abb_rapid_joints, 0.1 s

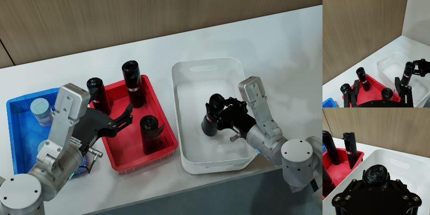R joints 31 44 -40 -89 55 25 -5, 619 -184 181, 83 37 -42, 40 -92 0, 31. L joints -38 29 27 -106 -50 51 -1, 574 64 365, 75 -59 -31, -62 -79 0, 70. Camera 193 42 1055, 45 -9 -89, -20 -98 0
T_ROB_R: MoveAbsJ [31.1,44.0,-40.3,-88.6,54.7,24.9,-4.8], vmax, fine, tool0;
T_ROB_R: g_MoveTo 30.5;
T_ROB_L: MoveAbsJ [-38.2,28.9,27.2,-105.8,-49.9,51.1,-0.8], vmax, fine, tool0;
T_ROB_L: g_MoveTo 70.1;

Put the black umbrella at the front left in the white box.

T_ROB_R: MoveAbsJ [30.6,43.5,-40.8,-87.3,54.0,23.2,-4.1], vmax, fine, tool0;
T_ROB_R: g_MoveTo 13.8;
T_ROB_L: g_MoveTo 71.0;
